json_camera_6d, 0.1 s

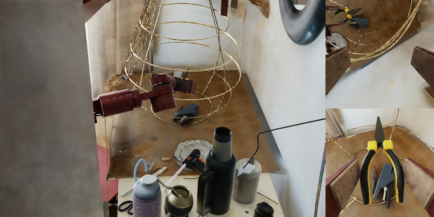R 66 -83 1758, 27 0 96, 95 19 -27, 50. L 232 -351 1707, -2 83 56, 52 -47 72, 74. Camera 1084, 0 -82 -57
{"right": {"position": [0.066, -0.083, 1.758], "rotation": [0.184, -0.982, -0.051, 0.945, 0.190, -0.266], "gripper": 0.050}, "left": {"position": [0.232, -0.351, 1.707], "rotation": [-0.856, -0.301, 0.419, 0.516, -0.472, 0.715], "gripper": 0.074}}

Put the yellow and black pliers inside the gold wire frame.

{"right": {"position": [0.069, -0.088, 1.769], "rotation": [0.190, -0.980, -0.060, 0.944, 0.199, -0.264], "gripper": 0.010}, "left": {"position": [0.232, -0.351, 1.707], "rotation": [-0.857, -0.302, 0.419, 0.516, -0.472, 0.715], "gripper": 0.074}}
